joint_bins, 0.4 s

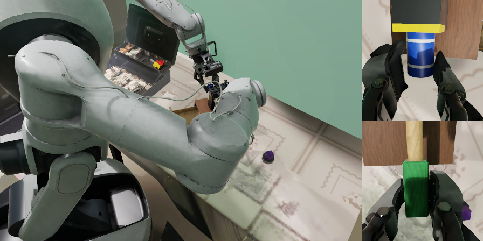R joints -7 -47 -11 -87 -38 -29 35, 463 -125 116, 18 38 -91, 98 -7 17, 26. L joints 11 -56 12 -77 52 -31 -16, 479 82 112, 19 -50 -84, -96 6 -26, 29. Camera 70 -662 844, 24 63 -74, 93 -36 0

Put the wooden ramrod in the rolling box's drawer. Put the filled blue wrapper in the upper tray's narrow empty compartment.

125 125 132 129 128 129 132 18 128 128 128 128 128 128 128 26
